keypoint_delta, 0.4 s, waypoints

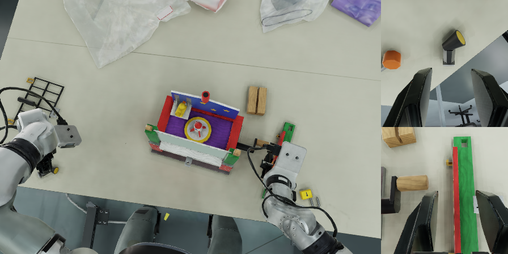R 209 781 123, 24 70 67, 94 0 -34, 35. L -348 785 107, -24 91 -33, 49 -17 -85, 36. Camera 837, 0 97 24, 100 0 0

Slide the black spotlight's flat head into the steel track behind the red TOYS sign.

R499500500496501501505501498 L491535491495501504502499491
